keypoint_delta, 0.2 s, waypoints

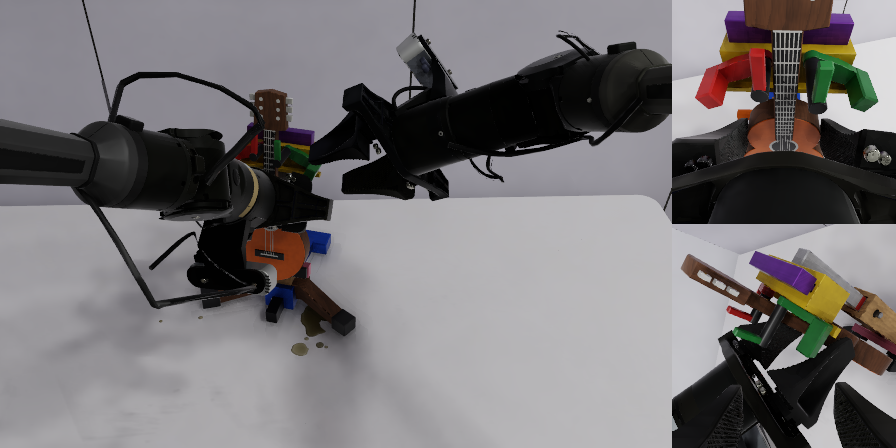R 0 385 572, -83 50 26, 56 79 25, 49. L -71 461 606, 19 67 72, 97 -2 -24, 60. Camera 618, 0 62 78, 100 0 0

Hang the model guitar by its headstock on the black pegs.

R500500500497497499502504501 L499511496460503508541501488
